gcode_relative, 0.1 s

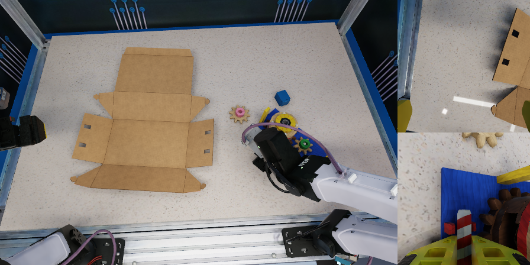R 259 -198 20, 65 -1 -76, 55 -68 49, 11. L 246 416 191, 34 7 -94, 18 -98 -1, 93. Camera -1 6 696, 42 -1 -91, -5 -100 -1

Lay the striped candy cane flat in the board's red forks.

T1 G91 G1 X-0.3 Y0.0 Z-0.3 A0.3 B-0.2 C0.1 S23.6
T2 G91 G1 X0.0 Y0.0 Z0.0 A0.0 B0.0 C0.0 S93.0
